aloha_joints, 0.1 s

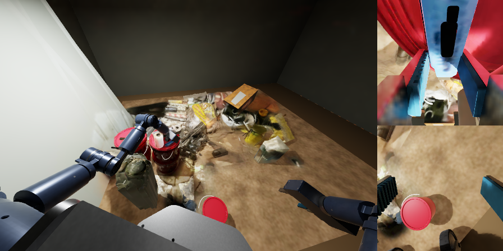R joints 132 -67 38 127 31 -113 -87, 449 -332 132, 43 5 -90, -40 -89 -24, 74. L joints 32 79 103 42 -28 -72 27, 705 304 11, 45 -19 -87, 44 90 3, 23. Torso joints 157. Base. Head 18 42. Camera 146 26 695, 71 23 -66, 31 -95 1
[0.552, 1.383, 1.798, 0.737, -0.494, -1.262, 0.467, 0.25, 2.302, -1.173, 0.655, 2.217, 0.544, -1.976, -1.518, 0.80, 0.157, 0.000, 0.000, 0.000, 0.313, 0.731]

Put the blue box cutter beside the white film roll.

[0.552, 1.383, 1.798, 0.737, -0.494, -1.262, 0.467, 0.41, 2.302, -1.173, 0.655, 2.217, 0.544, -1.976, -1.518, 0.80, 0.157, 0.000, 0.000, 0.000, 0.311, 0.730]
